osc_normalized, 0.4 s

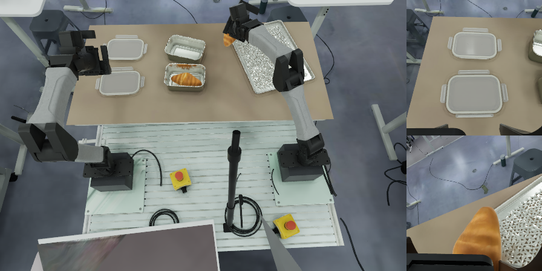R 611 -159 98, 81 -3 -59, -28 -90 -33, 57. L 335 397 210, 70 -2 -71, -2 -100 1, 74. Camera -301 15 979, 40 -1 -92, -5 -100 -1

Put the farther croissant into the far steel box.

[0.006, 0.006, 0.105, 0.012, -0.047, 0.000, -0.43, 0.000, 0.000, 0.000, 0.000, 0.000, 0.000, -1.00]
